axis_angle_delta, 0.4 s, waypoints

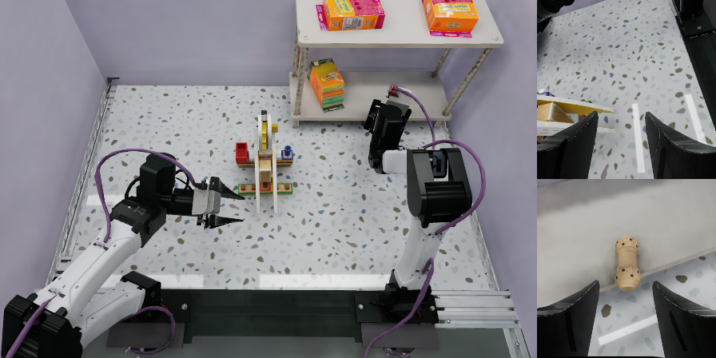R 534 -340 94, 91 -34 -25, -35 -94 -1, 54. L 178 79 207, 1 -98 -21, -96 5 -27, 49. Camera -170 15 961, 49 0 -87, 0 -100 1

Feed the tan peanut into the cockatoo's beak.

right position: 0.8 -0.3 -0.7; rotation: -0.67 0.33 0.67 0.7; gripper: 5.5
left gripper: 5.0
